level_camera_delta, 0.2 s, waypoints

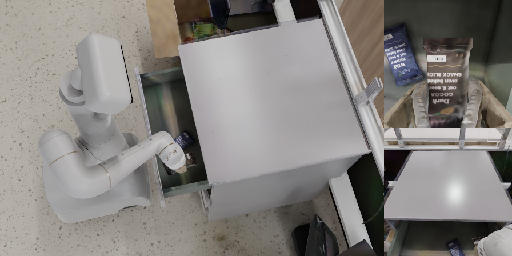R -48 1902 509, 18 98 6, 37 -1 -93, 54. Camera 1769, 0 94 33, 100 0 0

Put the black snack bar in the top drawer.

R501528502500499501490
